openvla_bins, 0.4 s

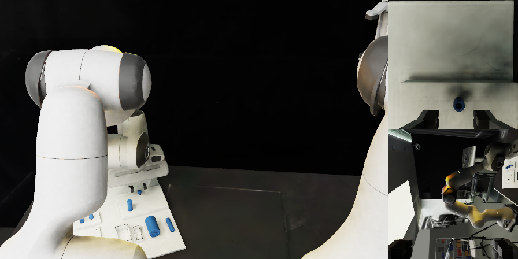R 370 -197 795, -92 29 -25, 10 82 57, 78. L -183 190 1226, 0 84 54, 94 -18 29, 33. Camera 880, 0 -84 -54

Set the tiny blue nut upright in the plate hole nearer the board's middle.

128 128 128 128 128 128 255 128 131 130 128 128 128 111
